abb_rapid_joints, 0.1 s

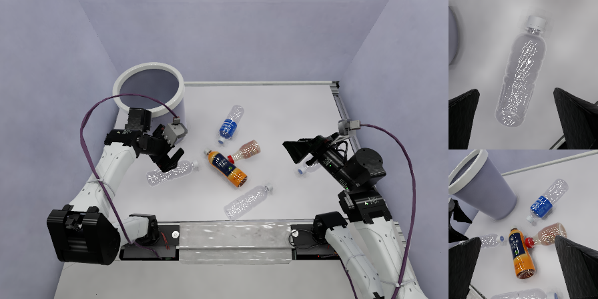R joints 10 27 33 -8 -23 32, 230 -179 287, 85 53 -5, 43 -73 -53, 86. L joints -5 71 57 -52 24 44, 255 242 146, 34 -43 -83, -80 -60 -2, 86. Camera -113 42 851, 49 0 -87, -1 -100 0
T_ROB_R: MoveAbsJ [9.5,27.2,33.1,-7.6,-22.6,32.0], vmax, fine, tool0;
T_ROB_R: g_MoveTo 86.2;
T_ROB_L: MoveAbsJ [-4.9,70.7,56.8,-52.2,23.6,44.2], vmax, fine, tool0;
T_ROB_L: g_MoveTo 86.2;

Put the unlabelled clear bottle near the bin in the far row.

T_ROB_L: MoveAbsJ [-3.2,77.6,62.2,-63.8,19.2,62.8], vmax, fine, tool0;
